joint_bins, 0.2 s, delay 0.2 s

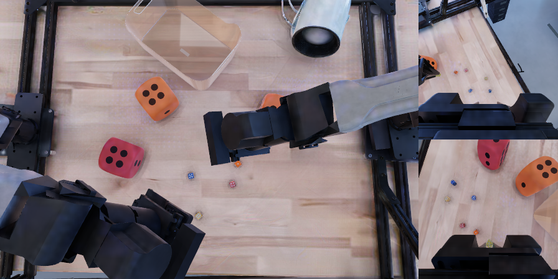R joints 3 105 70 -29 0 0, -51 -77 80, -6 44 -90, 99 13 0, 14. L joints -25 104 92 -49 -1 0, -200 101 171, -23 -43 -88, -88 48 0, 44. Camera -118 1 695, 12 1 -99, -3 -100 -1

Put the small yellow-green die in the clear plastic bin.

118 131 141 118 129 131 29 128 129 119 138 128 128 155
